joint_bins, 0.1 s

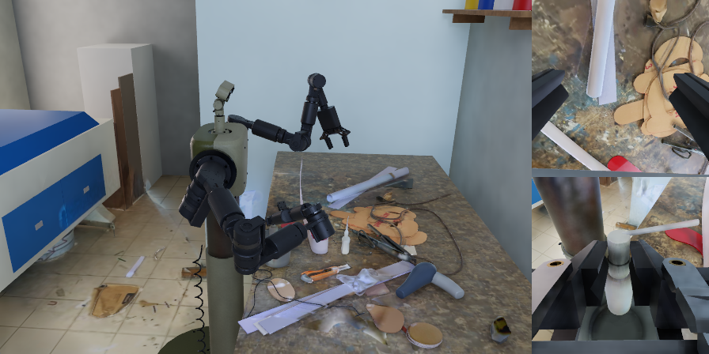R joints -29 30 30 -110 135 77 -75, 274 -185 158, -37 79 -49, 90 44 3, 17. L joints -166 -109 84 -97 30 147 -41, 552 409 263, 38 0 -92, 76 -57 31, 78. Torso joints 243. Base. Camera 342 -1721 887, -6 94 -34, 100 6 0

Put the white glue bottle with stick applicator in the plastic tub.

126 128 127 129 127 127 125 12 128 128 128 128 128 128 128 255 128 128 128 128
